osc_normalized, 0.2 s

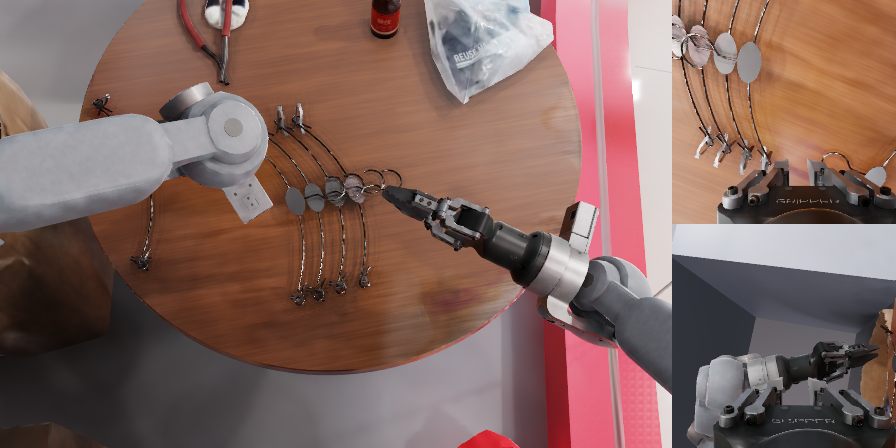R 501 -21 216, 24 95 19, 19 15 -97, 25. L 574 215 99, 40 16 -90, -64 76 -15, 19. Camera 100 -13 1036, 39 6 -92, 15 -99 0

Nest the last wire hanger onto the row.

[0.000, 0.000, 0.000, 0.000, 0.000, 0.000, 0.50, 0.036, 0.340, 0.025, -0.011, 0.081, -0.010, 0.60]
